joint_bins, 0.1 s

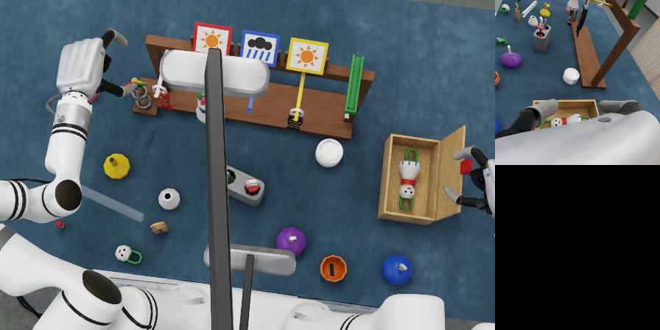R joints 3 -55 7 -99 -93 73 24, 323 -357 226, 33 76 -56, 94 -19 28, 51, tips -3 87 134, -15 130 153, -14 79 81, -30 80 71, -46 83 61. L joints -38 -48 -18 -128 30 70 21, 446 273 299, 40 -65 -64, 91 32 25, 69, tips 3 76 138, 18 139 150, 18 80 81, 34 81 71, 54 79 71. Camera -4 -1 1354, 26 3 -97, 11 -99 0

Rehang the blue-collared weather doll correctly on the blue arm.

117 120 132 112 128 135 96 150 128 128 128 128 128 128 128 128 128 128 128 128 128 128 128 111 118 120 128 96 143 137 181 128 128 128 128 128 128 128 128 128 128 128 128 128 128 128
